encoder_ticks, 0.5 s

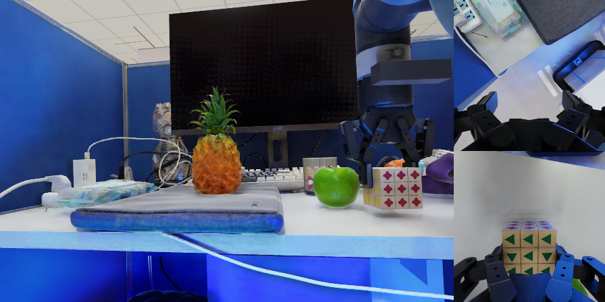R joints -193 -87 137 -140 -90 -193, 394 -261 56, 0 0 -100, 2 100 0, 54. L joints -204 -117 113 -87 -91 18, 327 300 336, 0 -1 -100, -68 -74 1, 85. Camera -51 -16 91, 100 0 3, 0 -100 -3
-153,1057,3607,458,1026,-143,54,-278,716,3338,1063,1016,2252,85

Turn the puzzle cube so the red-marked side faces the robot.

-152,1070,3611,440,1026,-139,15,-278,716,3338,1063,1016,2252,85
